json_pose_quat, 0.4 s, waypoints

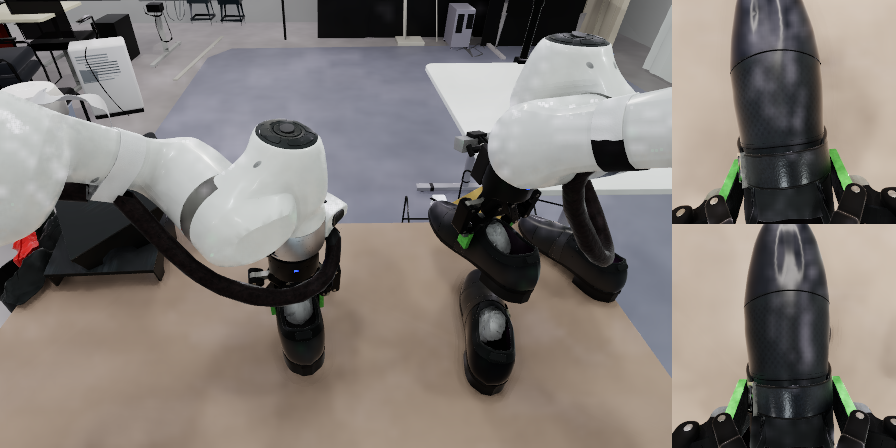R 518 -272 159, 12 5 -99, 32 -95 -1, 75. L 437 56 85, 14 3 -99, 16 -99 -1, 75. Camera -16 1 628, 78 -2 -63, -3 -100 0
{"right": {"position": [0.518, -0.272, 0.159], "rotation": [0.017, -0.985, -0.162, -0.065], "gripper": 0.075}, "left": {"position": [0.437, 0.056, 0.085], "rotation": [0.008, -0.994, -0.079, -0.069], "gripper": 0.075}}

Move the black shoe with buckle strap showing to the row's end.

{"right": {"position": [0.467, -0.121, 0.159], "rotation": [0.002, -0.997, -0.031, -0.068], "gripper": 0.057}, "left": {"position": [0.442, 0.121, 0.086], "rotation": [0.001, -0.997, -0.029, -0.067], "gripper": 0.057}}
